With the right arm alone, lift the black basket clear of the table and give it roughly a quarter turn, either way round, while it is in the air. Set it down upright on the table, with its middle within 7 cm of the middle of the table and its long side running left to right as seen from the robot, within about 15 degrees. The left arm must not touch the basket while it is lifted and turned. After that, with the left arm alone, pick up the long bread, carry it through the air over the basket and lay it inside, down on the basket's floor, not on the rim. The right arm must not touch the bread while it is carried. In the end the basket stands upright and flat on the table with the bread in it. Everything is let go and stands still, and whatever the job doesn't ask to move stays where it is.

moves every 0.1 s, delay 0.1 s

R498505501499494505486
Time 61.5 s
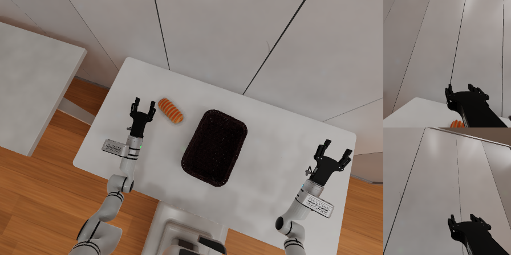C576 R625663271544466583587495452062e576650171 L457680319526481595593479470062e433655206

R496510502498489510486
R499511499493486512491
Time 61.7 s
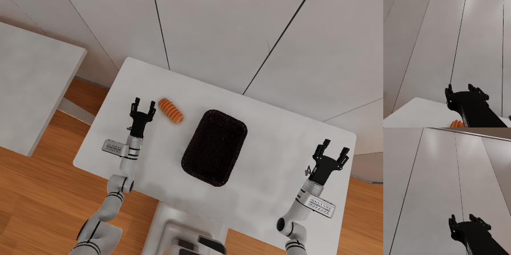C576 R624665272540470587591502459050e579650166 L457680319526481595593479470062e433655206

R497509500489482513500
R496509497485483512500
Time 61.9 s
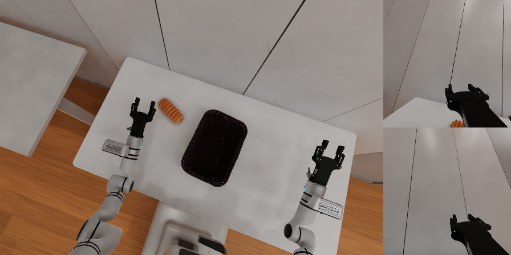C576 R623666273533477592595508468049e584649159 L457680319526481595593479470062e433655206

R493510497482484510500
R486510497479486509500
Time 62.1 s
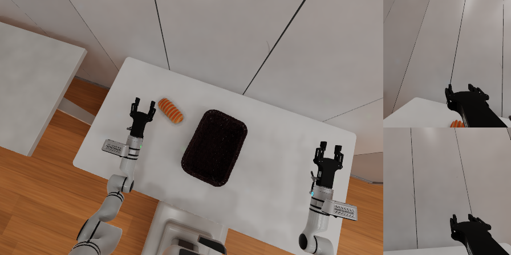C576 R621668273522491597597514479048e592644151 L457680319526481595593479470062e433655206

R484510497478488507500
R475511497477489509500
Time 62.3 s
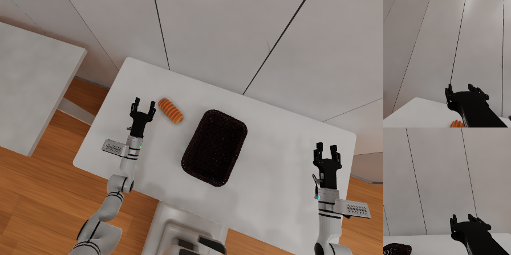C576 R618670273512507599597518486048e600637145 L457680319526481595593479470062e433655206

R473512496476491507500
R467511497476493507500
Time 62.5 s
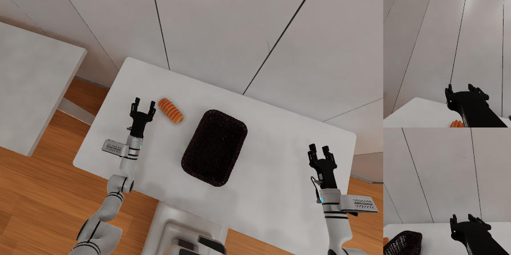C576 R611674271502530596597524490048e606629143 L457680319526481595593479470062e433655206

R465511497475494507500
R459512496475495508500
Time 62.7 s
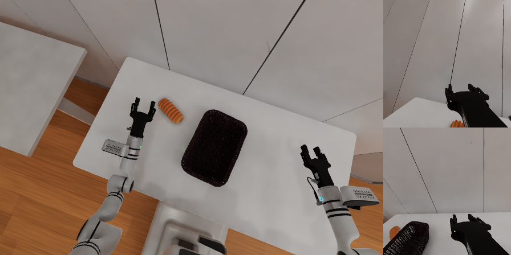C576 R605676271498542590596527490048e609626145 L457680319526481595593479470062e433655206

R459512497475495508500
R457513497475496508500
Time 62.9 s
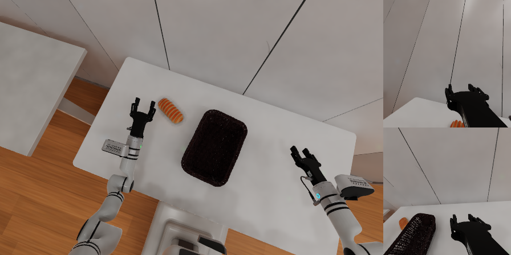C576 R597679270492558581594531487048e610623151 L457680319526481595593479470062e433655206

R458512497475497507500
R457512497475498507500
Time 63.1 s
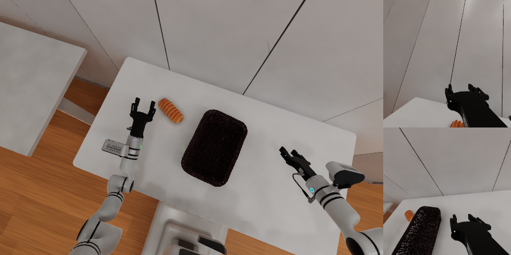C576 R586683269485575565592535481048e612618164 L457680319526481595593479470062e433655206

R458511498476499508500
R456512498476499509500
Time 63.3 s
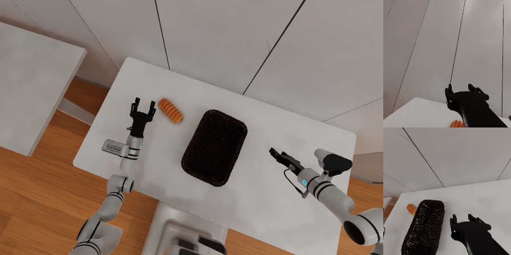C576 R577686268480584550590536475048e609615175 L457680319526481595593479470062e433655206

R456513497475501509500
R455514498479501508500
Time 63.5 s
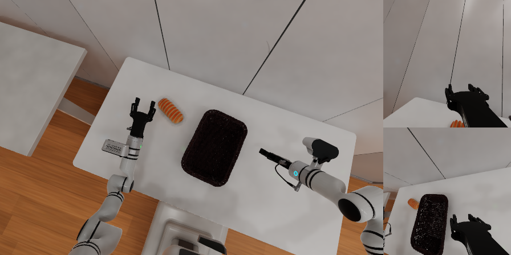C576 R571688267476589538588537469048e606614184 L457680319526481595593479470062e433655206

R453515498482501508500
R462516497489501505500
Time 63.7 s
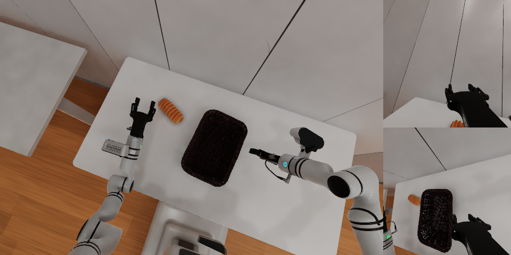C576 R562691267471592525585537463048e599613194 L457680319526481595593479470062e433655206

R470514499495500502500
R486509499
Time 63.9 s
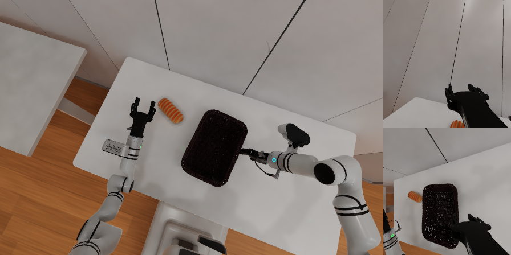C576 R554694266468593519584537460048e594614199 L457680319526481595593479470062e433655206

R496502501
hold
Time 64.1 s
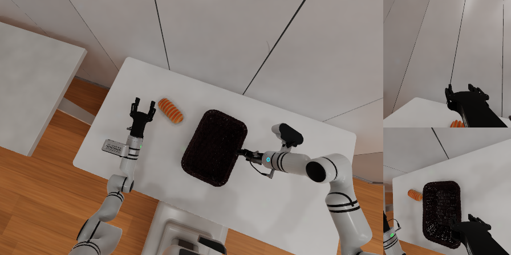C576 R552695266467593518584537460048e592614200 L457680319526481595593479470062e433655206

hold
hold
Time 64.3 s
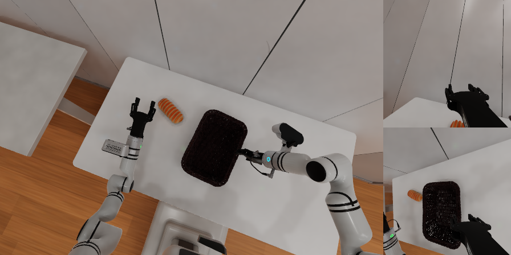C576 R552695266467593518584537459048e591614200 L457680319526481595593479470062e433655206

hold
R495514502501500499492
R490527504501500499492
R487531503499500500495
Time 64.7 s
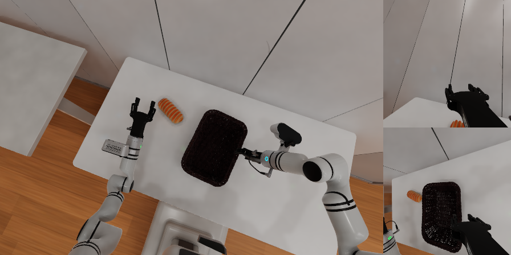C576 R551699267468593519584537460043e590616200 L457680319526481595593479470062e433655206

R490528504
R491521504500500500489
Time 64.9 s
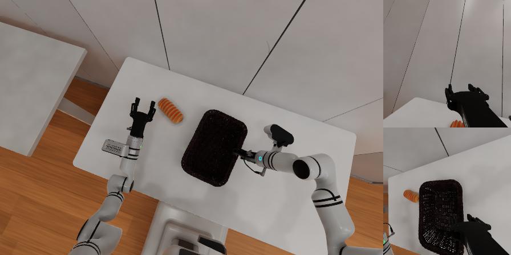C576 R548706268468593519584537460041e586619202 L457680319526481595593479470062e433655206

R493517502500500500489
R496509501500500500463
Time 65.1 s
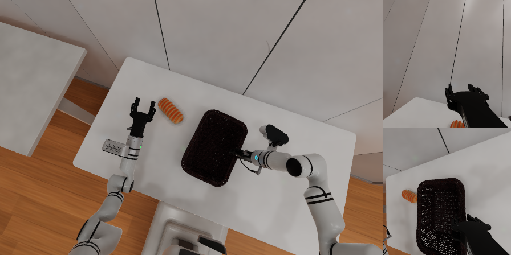C576 R547710269468593519584537460031e583620203 L457680319526481595593479470062e433655206

R499503500500501500469
R500500501500500500483
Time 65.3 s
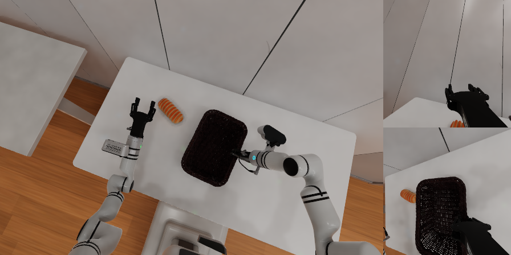C576 R547711269468593519584537459011e582621203 L457680319526481595593479470062e433655206

R500500500500500500489
R500500500500500500489
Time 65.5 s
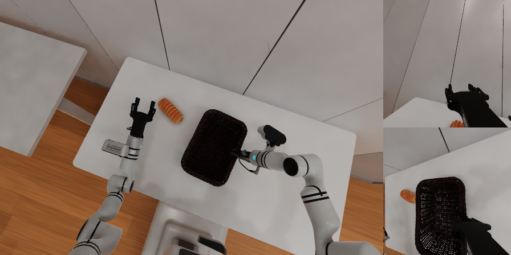C576 R547711269468593519584537460011e582621203 L457680319526481595593479470062e433655206

R499500500500500500489
R500492500
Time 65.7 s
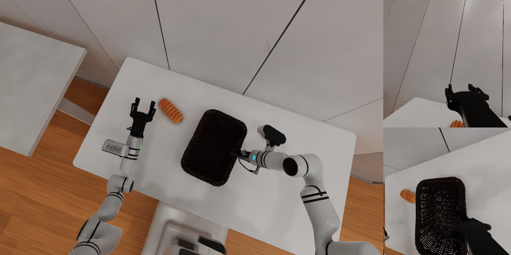C576 R547711269468593519584537460011e582621203 L457680319526481595593479470062e433655206

R500482500
R500472501
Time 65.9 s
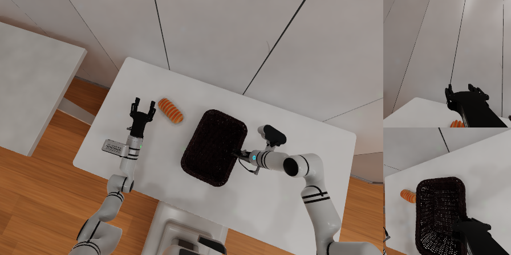C576 R547709268469593518584536459011e583620203 L457680319526481595593479470062e433655206

R500467502
R500469503
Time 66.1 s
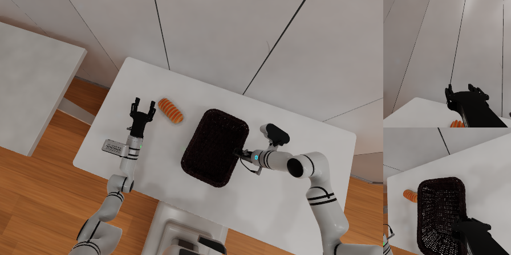C576 R547701268469593518584536459011e586617203 L457680319526481595593479470062e433655206

R499473502
R499485501
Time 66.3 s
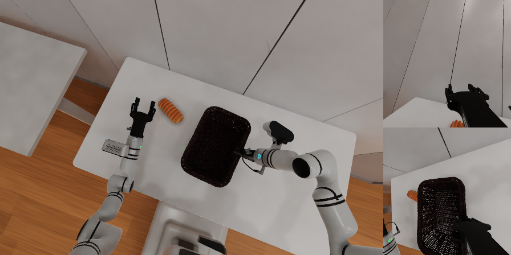C576 R547697269469593518584536459011e587615203 L457680319526481595593479470062e433655206

R499494501
hold
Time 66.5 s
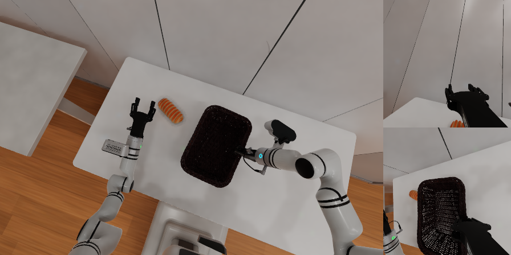C576 R547695269469593518584536459011e588614203 L457680319526481595593479470062e433655206

hold
hold
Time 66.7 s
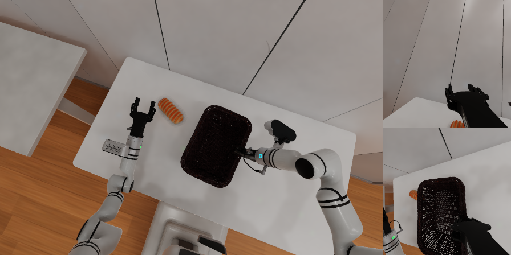C576 R547695269469593519584536460011e588614203 L457680319526481595593479470062e433655206

hold
R499499500500508501490
R499499498500515501490
R500500498501519499490
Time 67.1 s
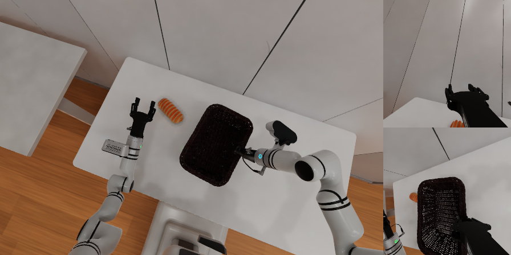C576 R546694268470593521579537452011e589614202 L457680319526481595593479470062e433655206

R499501498501523499490
R496500496501523499490
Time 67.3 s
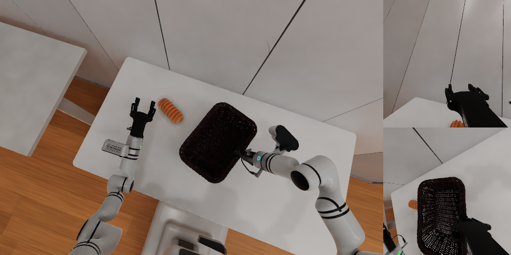C576 R546695268474593525570536438011e592615200 L457680319526481595593479470062e433655206

R494500494501522499490
R492499493501523499490
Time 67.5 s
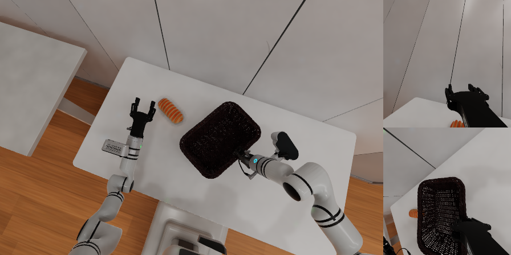C576 R545694267481593531553536424011e592616199 L457680319526481595593479470062e433655206

R490500491501523499490
R487501488501523499490
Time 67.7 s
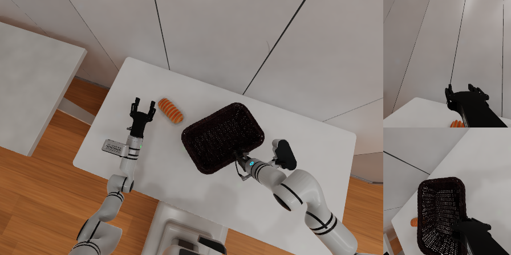C576 R544695265486593533541536416011e592617199 L457680319526481595593479470062e433655206

R485501487501523499490
R482505486501523499490
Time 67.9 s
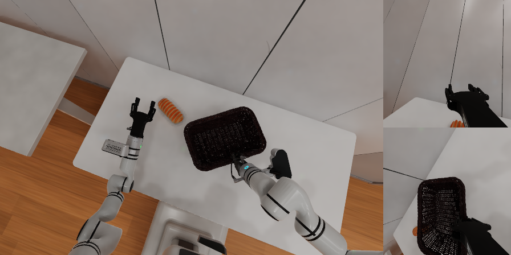C576 R542695262493593535524536410011e589619200 L457680319526481595593479470062e433655206

R481509486501523499490
R481513484500522499490
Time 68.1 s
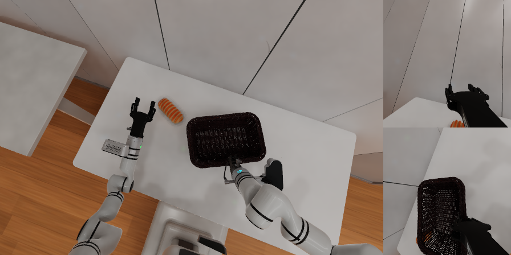C576 R539696259500593536506536407011e583622201 L457680319526481595593479470062e433655206

R481515485500521500490
R484517489500517500490
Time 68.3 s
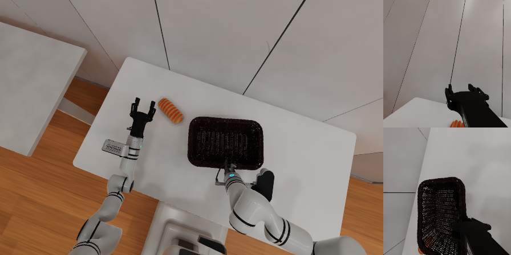C576 R535699256506593536489536407011e577626202 L457680319526481595593479470062e433655206

R487519493500513499490
R494518498501507499490
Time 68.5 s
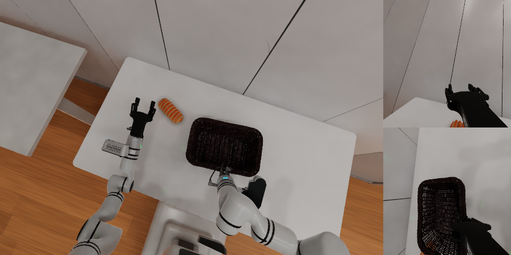C576 R532704253511593534475536410011e570629202 L457680319526481595593479470062e433655206

R497517500e495499502
R500514502e500495504
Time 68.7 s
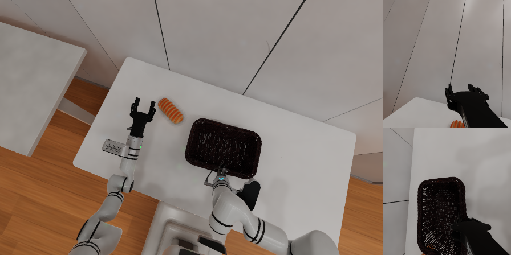C576 R531708253512593534474536410011e568630202 L457680319526481595593479470062e433655206

R501510503
R501505501
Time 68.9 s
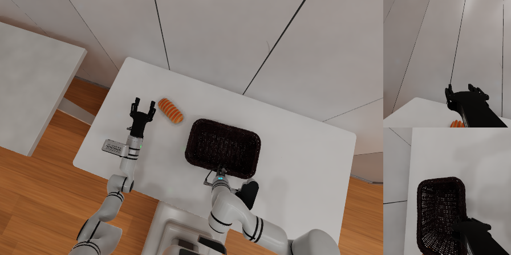C576 R531710253512593535475537410011e569630203 L457680319526481595593479470062e433655206

R501502500
hold
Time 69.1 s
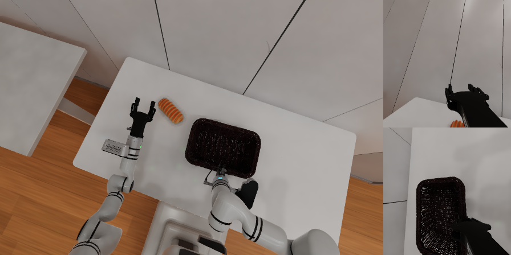C576 R531710254512593535475537411011e569630203 L457680319526481595593479470062e433655206

hold
R501501500500500499533 L501501500494502496500
R501501500500500499533 L501503500489505492500
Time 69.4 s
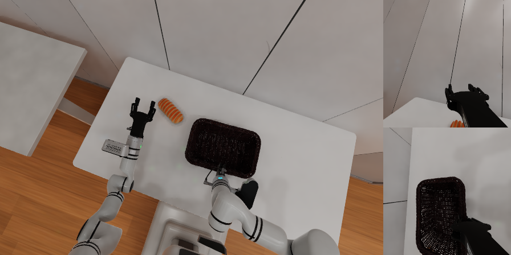C576 R531710254512593535475537410015e568630203 L458680319526482595593477470062e433655205

R500500500500500500526 L498503499483507490500
R500500500500500500507 L497503500479508490500
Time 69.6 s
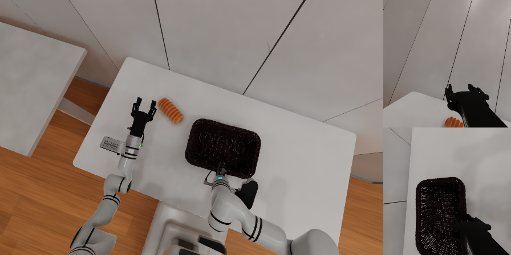C576 R531711253512593535475537410040e568630203 L458681319530490595589467468062e428655200

R501493497e504489506 L496501499478507492500e448477493
R502486494e507486508 L496502500477506494500e447470505
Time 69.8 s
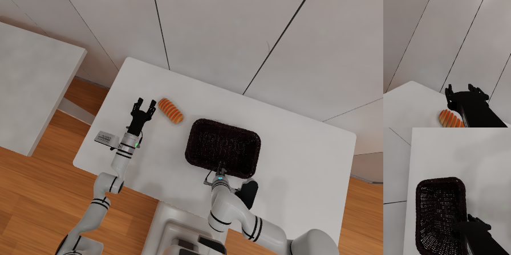C576 R531710253512593534474536411043e569629203 L458682319535502594584455470062e419652197

R512478493500498503500 L498502500475506495500
R520475489499498506500 L499502500474505497500
